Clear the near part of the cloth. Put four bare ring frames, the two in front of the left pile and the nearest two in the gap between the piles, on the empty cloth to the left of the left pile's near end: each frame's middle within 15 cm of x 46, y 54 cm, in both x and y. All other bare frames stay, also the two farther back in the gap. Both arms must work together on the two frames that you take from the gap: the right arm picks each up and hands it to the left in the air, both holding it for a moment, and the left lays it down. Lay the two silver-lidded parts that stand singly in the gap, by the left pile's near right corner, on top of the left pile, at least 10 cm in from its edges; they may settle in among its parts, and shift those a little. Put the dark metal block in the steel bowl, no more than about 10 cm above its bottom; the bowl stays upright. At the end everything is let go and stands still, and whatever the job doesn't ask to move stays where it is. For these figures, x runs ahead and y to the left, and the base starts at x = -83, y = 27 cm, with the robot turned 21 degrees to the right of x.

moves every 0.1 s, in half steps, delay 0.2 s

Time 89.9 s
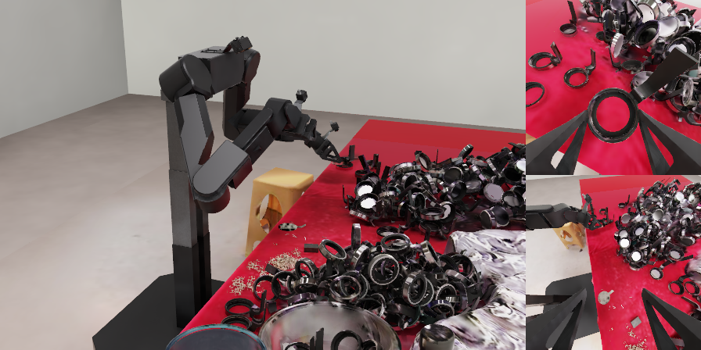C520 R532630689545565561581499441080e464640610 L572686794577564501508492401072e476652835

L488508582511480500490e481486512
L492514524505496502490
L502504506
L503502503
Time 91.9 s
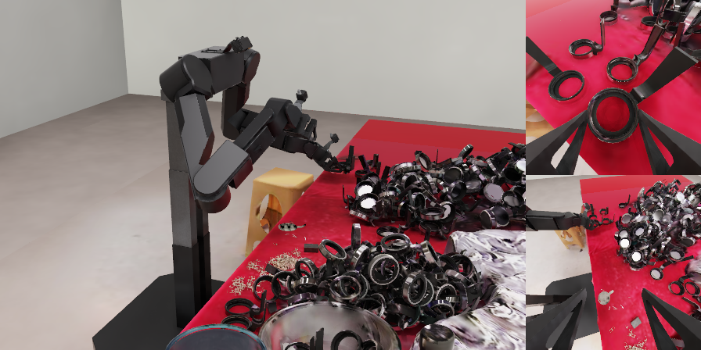C520 R532630689545565562581499442080e464640610 L577702816576562519523502403072e475652836

L498514490
L498512488496498500523
L498508488496498500523
L496508489496500501520
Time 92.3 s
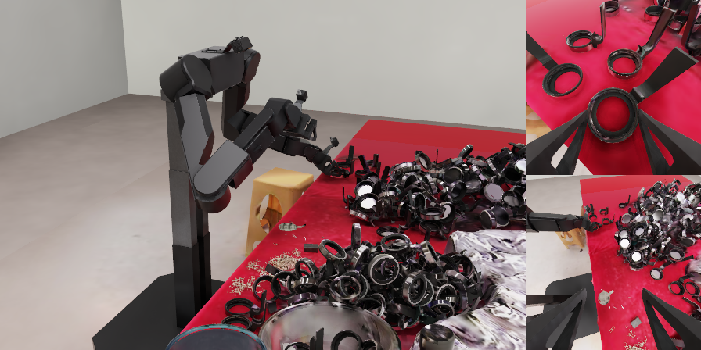C520 R532630689545565562581499442080e464640610 L577706817575563520523502403073e475653835

L496506491
L496506491
L497506493
L498504494
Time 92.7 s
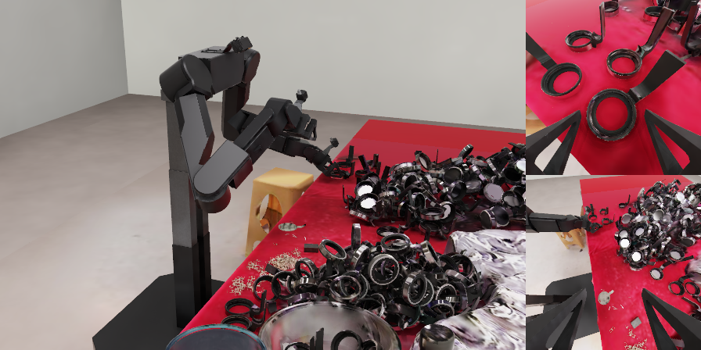C520 R532630689545565562581499442080e464640610 L577706816575563519523502403093e475653835

L482480492
L468456489
L467420487
L473398496
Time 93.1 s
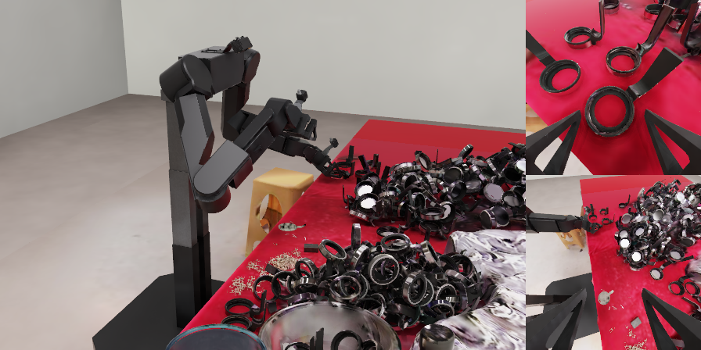C520 R532630689545565562581499442080e464640610 L575705814574564519524500403093e474653835

L492374497502502493500
L506360500503504492500
L508360499503504492500
L504362499503504492500
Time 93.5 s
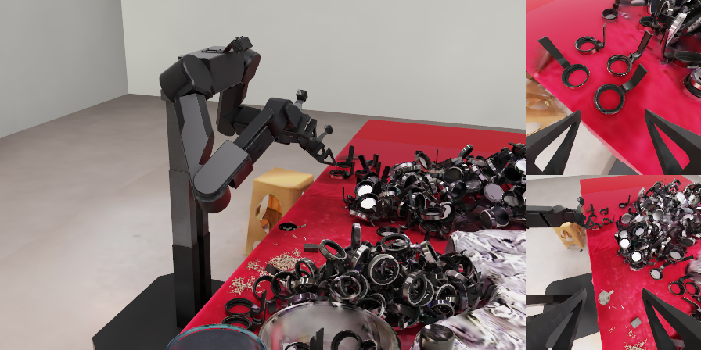C520 R532630689545565562581499442080e464640610 L569689813572567518526499403093e471647840

L501366497503504492500
L501366497503504492500
L501366497503504492500
L503364497505504492500
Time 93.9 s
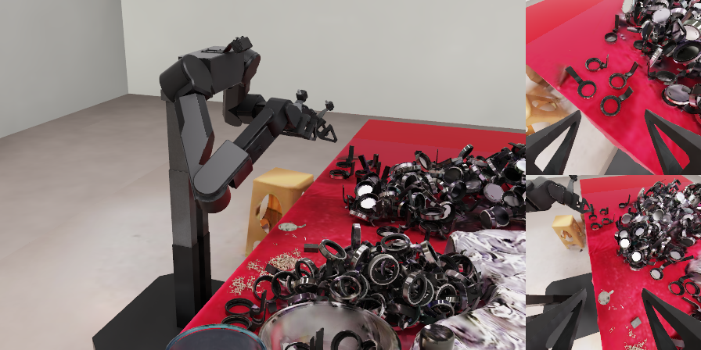C520 R532630689545565562581499442080e464640610 L569665813572567518526499403093e477638848

L505362496505504492500
L504362494503506490500
L507406495504506488500
L505458496503504490500
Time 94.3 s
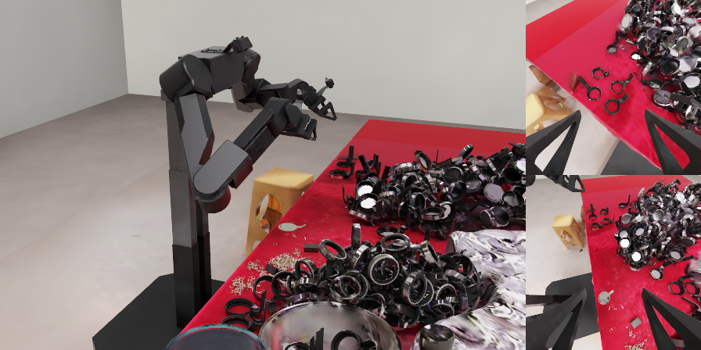C520 R532630689545565562581499442080e464640610 L568642813571567519526500403093e485626855

L499496498
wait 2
B499495500
B499491500
B498486499
B498482500
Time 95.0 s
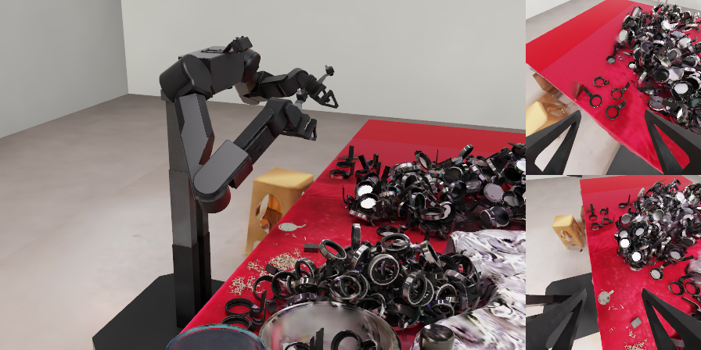C520 R532630689545565562581499442080e464640610 L569633813575564519524501403093e489620857

B497480500
B497480499
B497480500
B497480500
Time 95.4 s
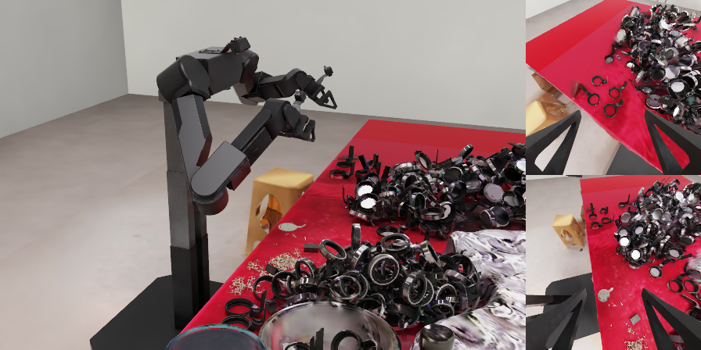C520 R531630686545565562581499442080e463640607 L567633809575564518523500403093e487620854

B497480500
B497480500
B497480500
B497480499
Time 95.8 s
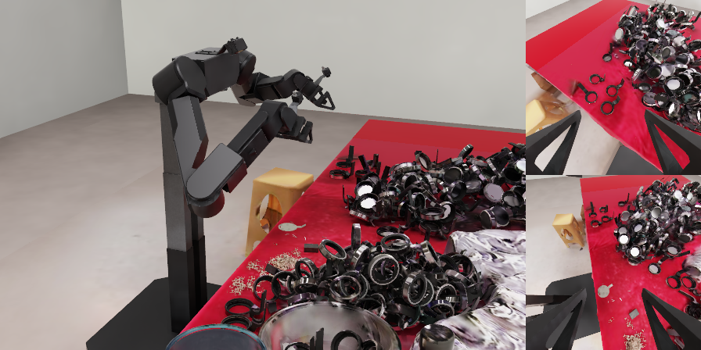C520 R528630681545565562581499442080e460640602 L565633805575564518523500403093e485620849

B497480500
B497480500
B497480500
B498480500
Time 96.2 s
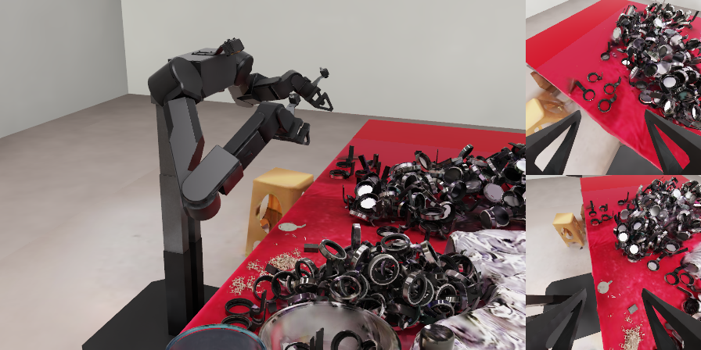C520 R526630677545565562581499442080e458640598 L562633800575564518523500403093e483620845

B498480499
B498480500
B497480500
B497480500
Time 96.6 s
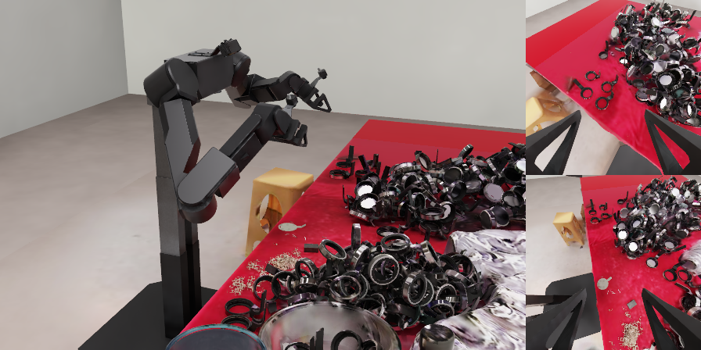C520 R524630672545565562581499442080e456640593 L560633796575564518523500403093e480620840

B497480500
B497480500
B497480500
B497480500
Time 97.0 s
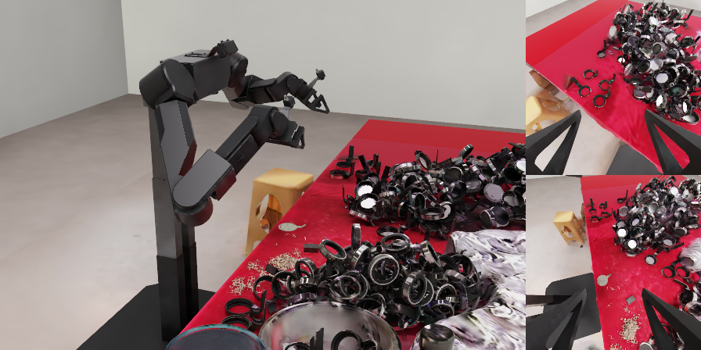C520 R521630668545565562581499442080e453640589 L558633791575564518523500403093e478620836

B497480500
B497480500
B497480500
B497480499
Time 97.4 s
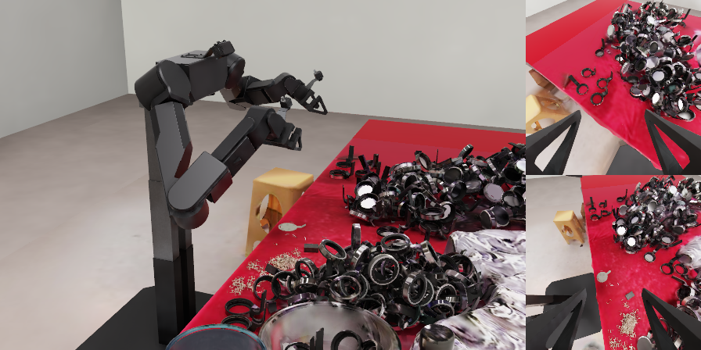C520 R519630663545565562581499442080e451640584 L556633787575564518523500403093e476620831

B497480500
B497480500
B497480500
B497480500
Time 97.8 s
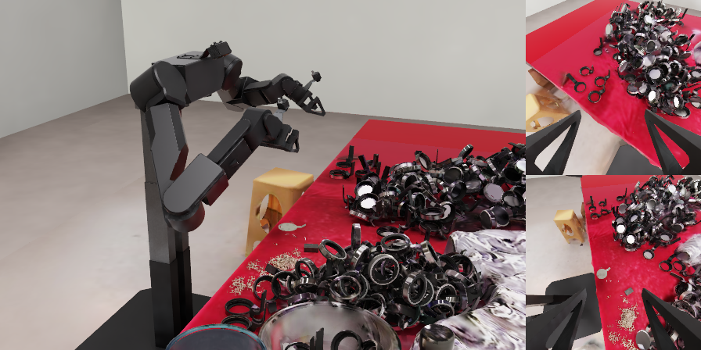C520 R517630659545565562581499442080e449640580 L553633782575564518523500403093e473620827

B497480500
B497480500
B497480500
B497480500
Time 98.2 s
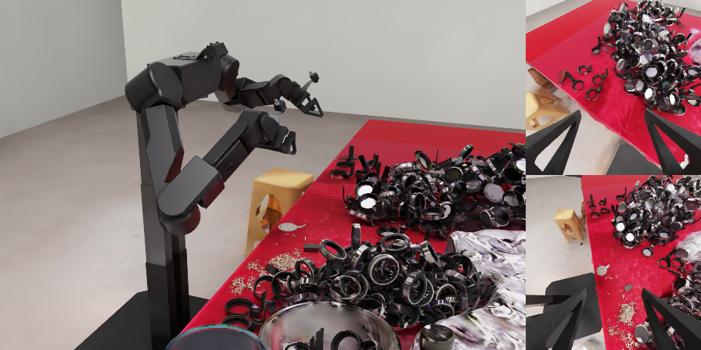C520 R515630654545565562581499442080e447640575 L551633778575564518523500403093e471620822

B497480500
B497480500
B498484500
B498489500
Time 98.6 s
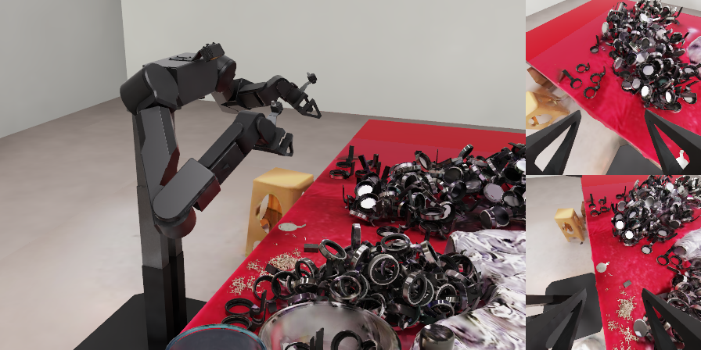C520 R512630650545565562581499442080e444640571 L549633773575564518523500403093e469620818

B499494500
hold
hold
hold
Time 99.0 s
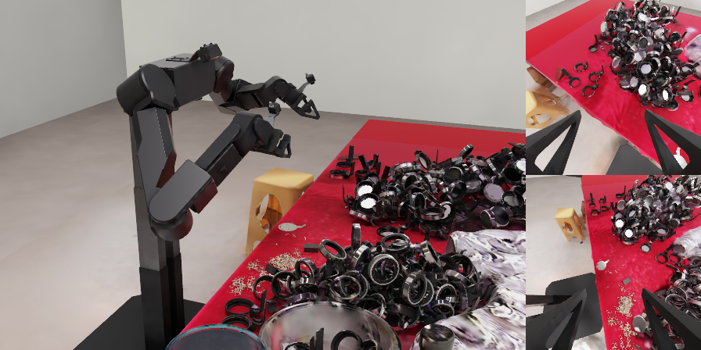C520 R511630647545565562581499442080e443640568 L547633771575564518523500403093e468620815

R504506500503504501500e499504503
R521520498504512505500e501516513
R540548499504522509500e501532525
R556574506508532516500e504550544
R563600508510538520500e503560557
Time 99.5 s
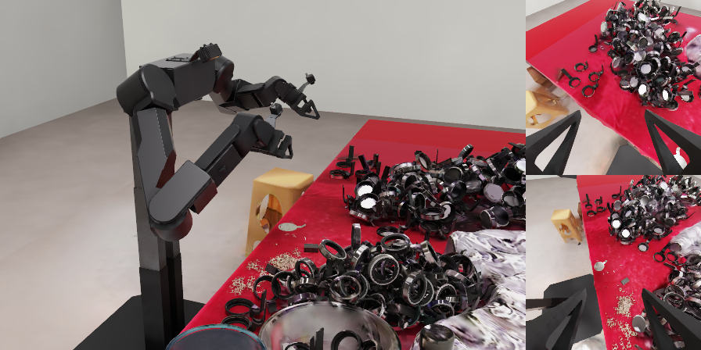C520 R514632646548564559577500437080e443641570 L547633770575564518523500403093e467620815

R564618505508544521500e495566566
R556638506507550523500e491570576
R545648511503550520500e487570584
R528652517499548520500e483568590
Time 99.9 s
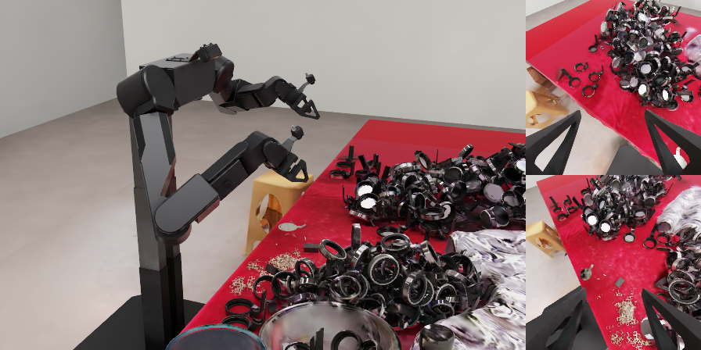C520 R527650646559567545553509416080e443652580 L547633770575564518523500403093e467620815

R512648519495546519500e480562593
R497636525493540516500e478556592
R486620529490536512500e474546589
R478602528489530511500e475538580
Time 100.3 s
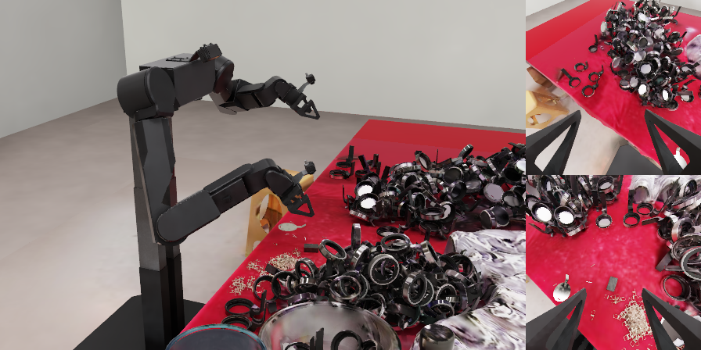C520 R534676646566573519518509402080e440664597 L547633770575564518523500403093e467620815

R478580532492522507500e479528568
R481560522491516505500e483520551
R485540517495510504500e489512532
R491522510e495506515
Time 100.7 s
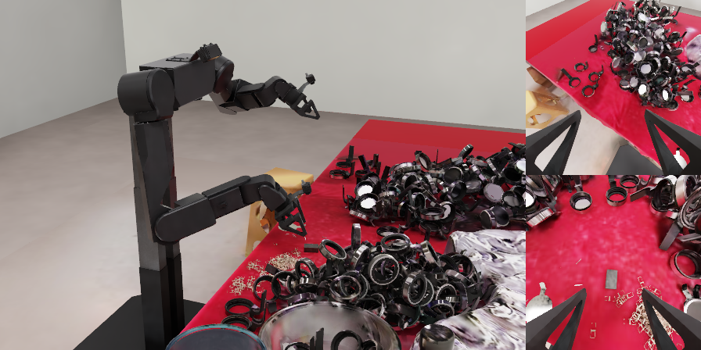C520 R531692650565576499497502400080e436671611 L547633770575564518523500403093e467620815

R495510504
R498508501
R498508501
R498508501
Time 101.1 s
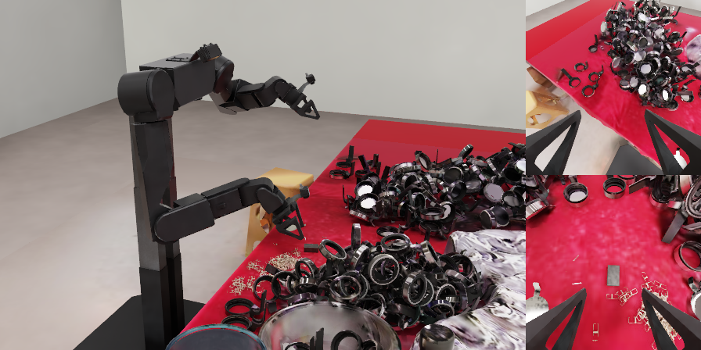C520 R530695651565576497494501400080e435672614 L547633770575564518523500403093e467620815

R498508501
R498506501
R499504503
R499502503
R499502503
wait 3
R510522503500502500473
R520540503500506500473
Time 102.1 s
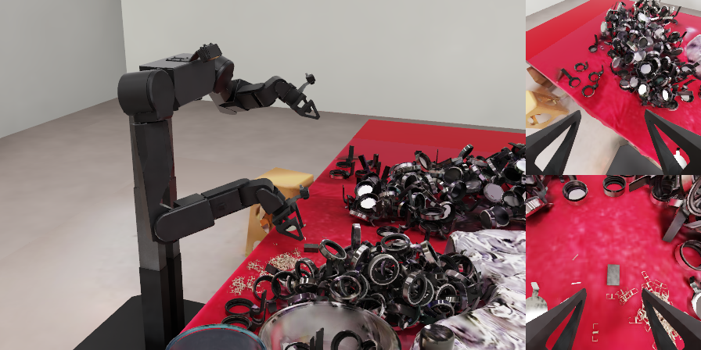C520 R530696651564577496494501400080e435672615 L547633770575564518523500403093e467620815

R526554501500506504483
R531554497
R528540489
R527526485
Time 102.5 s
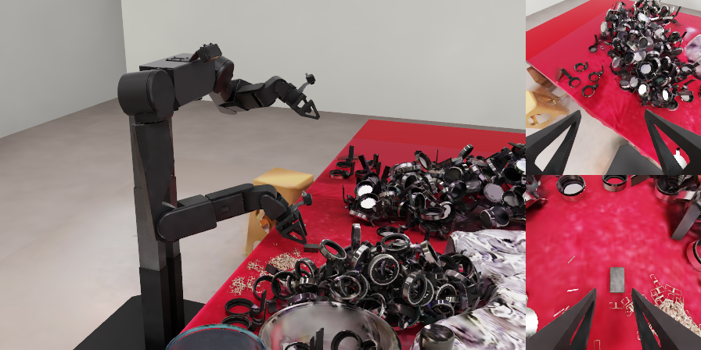C520 R533703653565576495492500400050e436673618 L547633770575564518523500403093e467620815

R524506489
R519502493
R513496495502502499460
R512496493502502499460
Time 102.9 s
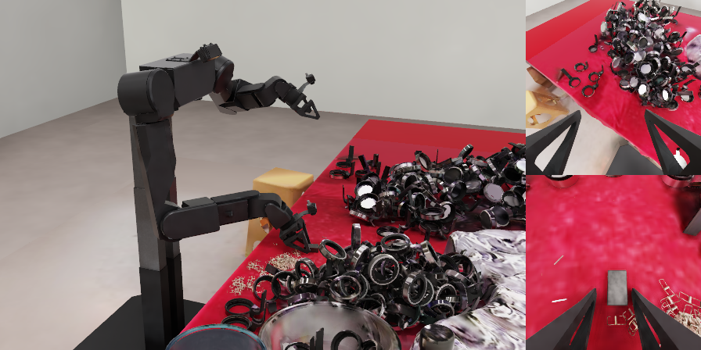C520 R535709652563577494491499400050e438673619 L547633770575564518523500403093e467620815

R512496491502502499465
R509496490502502499476
R509496490502500499476
R509496490500500500476
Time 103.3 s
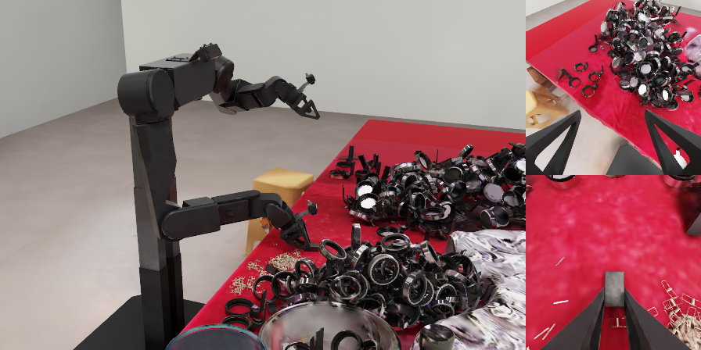C520 R536709653563577494491500400026e439673619 L547633770575564518523500403093e467620815

R507470484
R505444481
R506420455500500494490
R511404427498500490490
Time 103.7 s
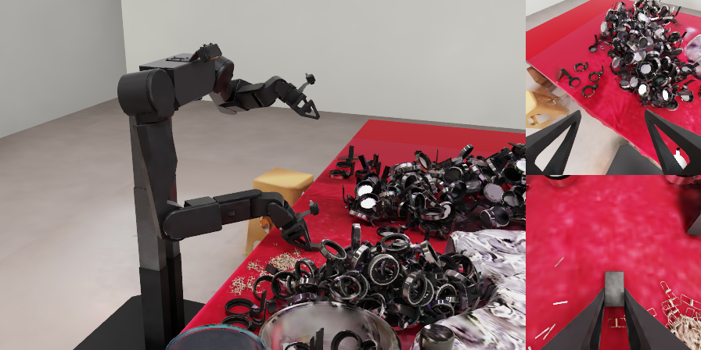C520 R536708652560580495491500400026e440672618 L547633770575564518523500403093e467620815

R512400410498502490490
R511402412501500491490
R508404420501498491490
R506404414499500492490
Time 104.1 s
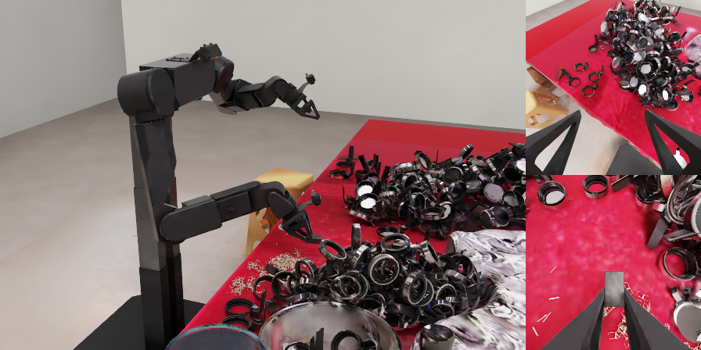C520 R536694639561579494490500401026e440669608 L547633770575564518523500403093e467620815

R506404414499500492490
R508404415497500493490
R506406416497500493490
R506406416497498493490
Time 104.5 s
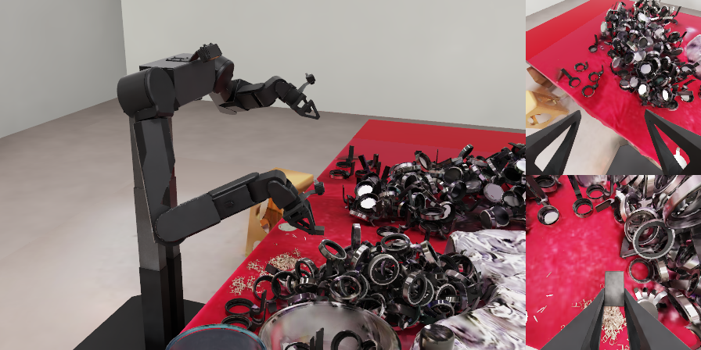C520 R536679623561579495490501401026e440663595 L547633770575564518523500403093e467620815

R501406414497500493490e501442420
R502406411497500493490e501436418
R502406411493498494490
R501408414496500495490
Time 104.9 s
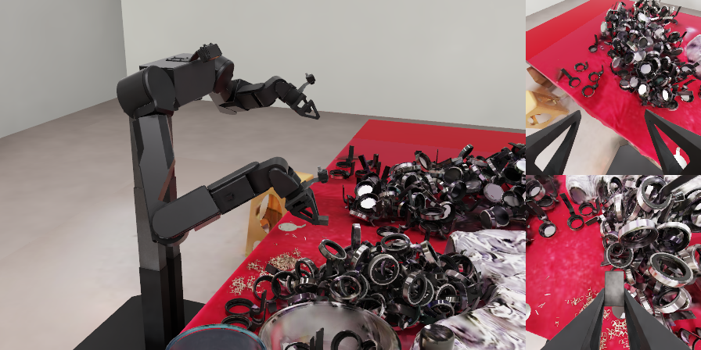C520 R537664607561579496490502400026e440655582 L547633770575564518523500403093e467620815

R500442451
R501470476495502493490e498476477
R498496501e498490488
R497496508
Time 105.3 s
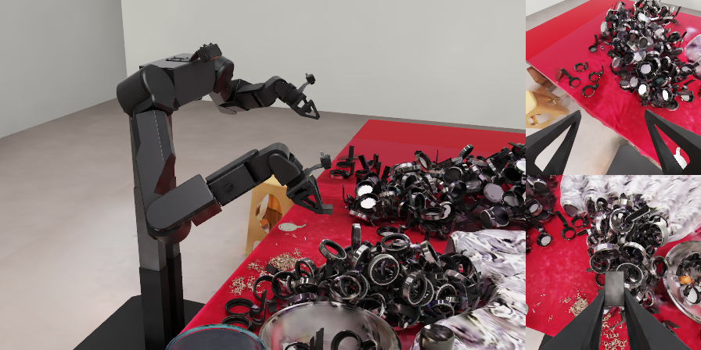C520 R538651593563578494489501401026e440646572 L547633770575564518523500403093e467620815

R497490503
R498488501
R498492501
R500496500
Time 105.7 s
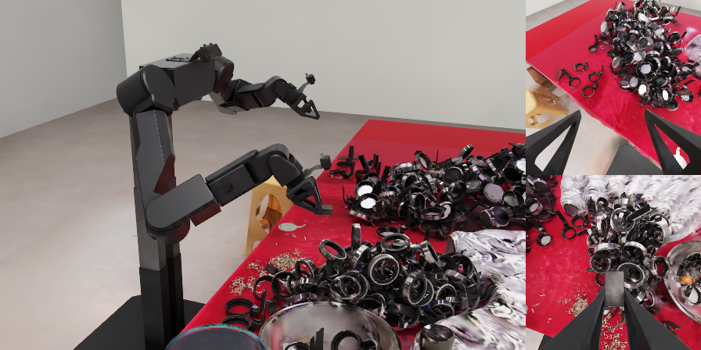C520 R537652594563578494490500400026e440645572 L547633770575564518523500403093e467620815

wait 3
R503500492500502500490e500500500
R514504465498508501490e503500501
R525510426496516501490e505500502
R535518384496524501490e508502503
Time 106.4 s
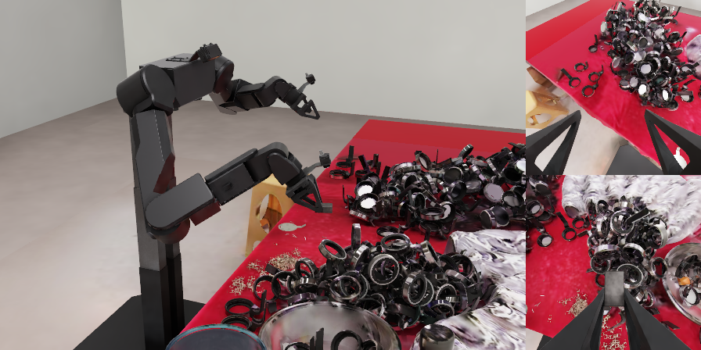C520 R538651593564577494491500400026e440644571 L547633770575564518523500403093e467620815

R535528356495530504490e511504506
R529542341498534507490e514506509
R517556339501534508490e517506511
R500570339504534511490e517506511
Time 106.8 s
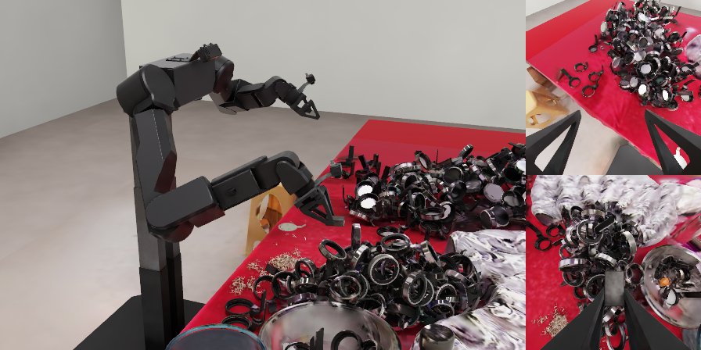C520 R543652571562576481477495403026e441644571 L547633770575564518523500403093e467620815

R486584351510532515490e517506511
R476594370515528516490e520508512
R471598396517522515490e518508512
R466600423518518514490e516508513
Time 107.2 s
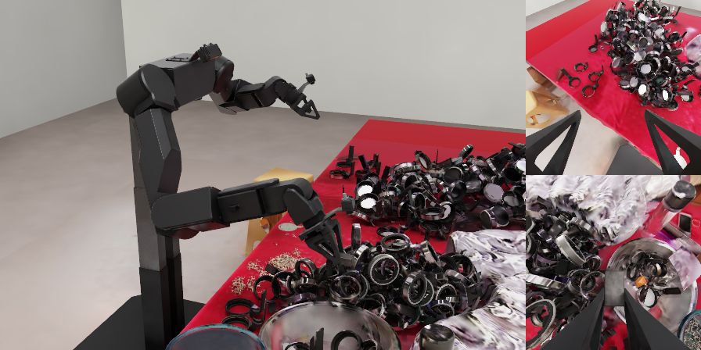C520 R544662541553579470459494409026e444644572 L547633770575564518523500403093e467620815

R469592448518514512490e515506511
R476576471514510509490e512506510
R488550490511506506490e509506507
R496528501506504504490e507504506
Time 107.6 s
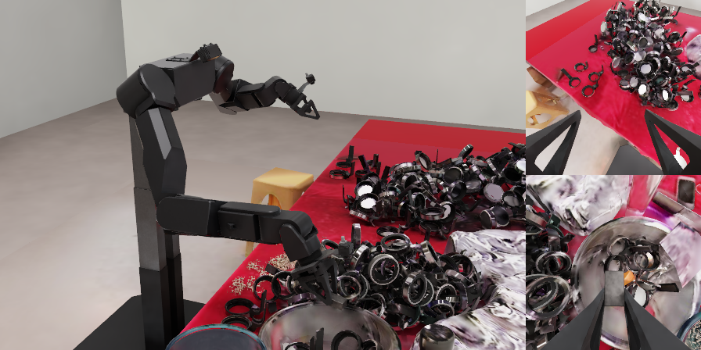C520 R537678525544585473450498413026e446645573 L547633770575564518523500403093e467620815

R504512505
R505510507
R504510509
R504512509
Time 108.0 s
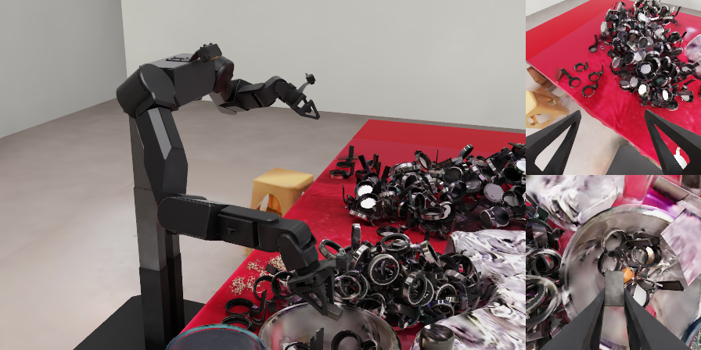C520 R536681523542587474448500415026e446645574 L547633770575564518523500403093e467620815

R504514509
R501510508
R499506503
R497504499
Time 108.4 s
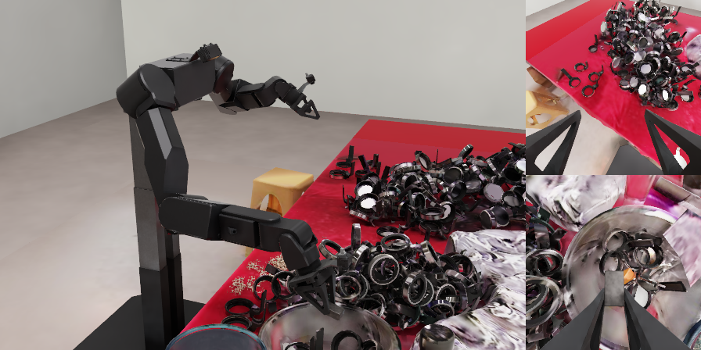C520 R537681524542587474448500414026e447645574 L547633770575564518523500403093e467620815

R497504499
hold
R500522500
R501542502
R499558509
R499562513
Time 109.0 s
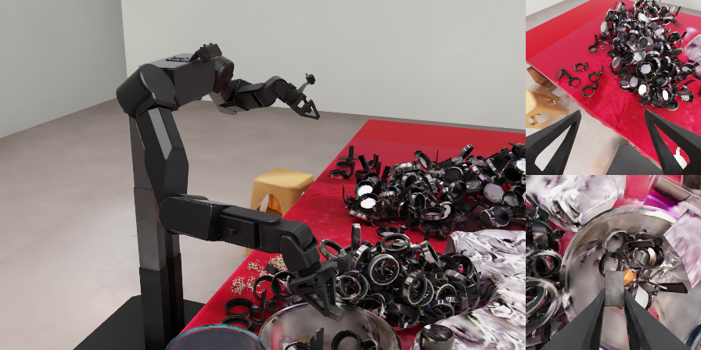C520 R537683524543586473448500415026e447645574 L547633770575564518523500403093e467620815

R497564514
R495564510
R493552509
R493540509
